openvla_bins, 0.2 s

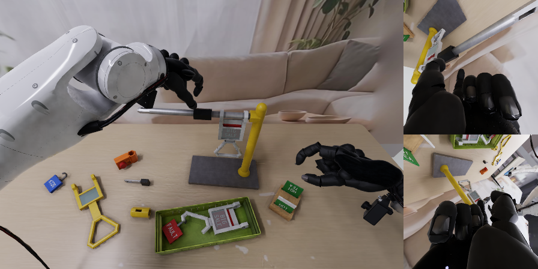R 226 78 413, -96 19 19, 1 72 -70, 25, tips -12 -134 200, 8 -165 202, -4 -123 119, -5 -129 104, 21 -117 96. L -24 -92 489, 50 64 59, 9 -71 69, 40, tips -23 133 205, -1 176 197, -4 127 108, 4 136 94, 15 128 80. Camera 622, -1 -70 -72

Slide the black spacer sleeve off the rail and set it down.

128 128 128 128 128 128 70 128 128 128 128 128 128 128 128 128 128 128 128 128 128 128 128 128 129 128 128 127 119 128 128 128 128 128 128 128 128 128 128 128 128 128 128 128
